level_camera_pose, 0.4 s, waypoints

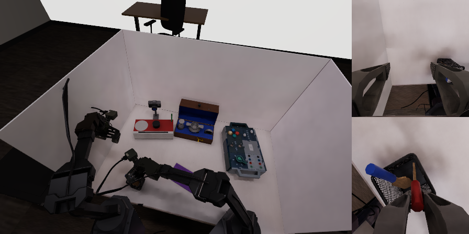R -179 862 282, -26 96 10, 73 13 68, 13. L -329 731 422, 2 100 8, 96 0 -28, 69. Camera 987, 2 78 63, 100 -3 0
R455716321474596510573513568013 L418683355502600508596500472069

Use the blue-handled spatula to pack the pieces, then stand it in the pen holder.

R455716320474596510573513568031 L418683356502600508596500472069
